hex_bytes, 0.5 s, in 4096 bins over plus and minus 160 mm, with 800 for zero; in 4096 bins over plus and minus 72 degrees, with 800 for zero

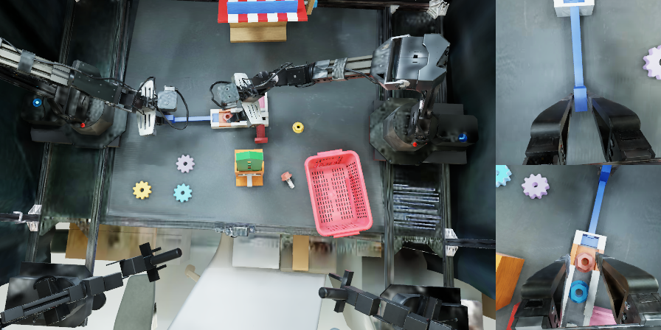R -61 981 327, -65 74 -20, -30 -1 95, 31. L -241 1010 325, 43 90 1, 4 -1 -100, 16. Camera 1048, 0 98 18, 100 0 0

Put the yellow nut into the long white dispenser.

67473747D86A7C17575B99DF8148F4800800800FDB
